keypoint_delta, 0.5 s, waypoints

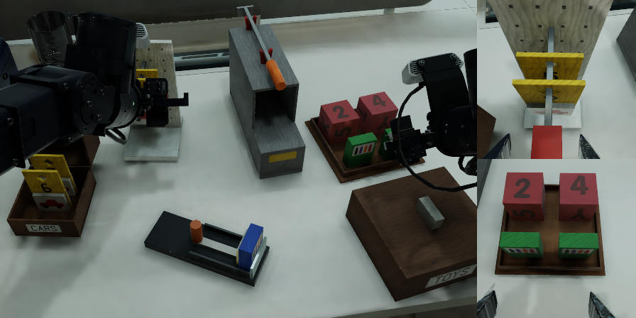R 247 481 494, -22 71 67, 95 1 30, 59. L -148 449 522, 0 65 76, 100 -1 0, 45. Camera 602, 0 73 68, 100 0 0

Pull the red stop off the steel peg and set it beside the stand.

R500500500496500499504500501 L501500501497499499506499501
